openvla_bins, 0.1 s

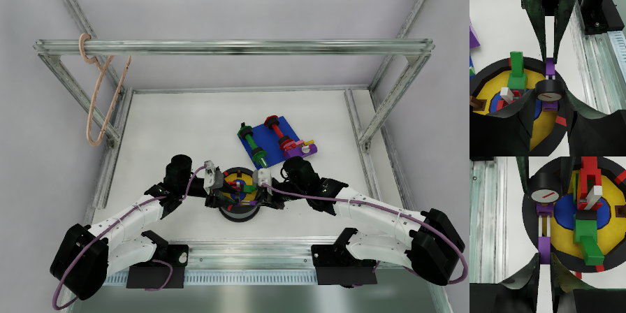R 73 144 871, -84 23 48, 5 -86 51, 13. L -1 126 850, 98 13 12, -5 86 -51, 32. Camera 969, -4 -51 -86

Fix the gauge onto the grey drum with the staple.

128 128 128 128 128 128 0 128 128 128 128 128 128 50
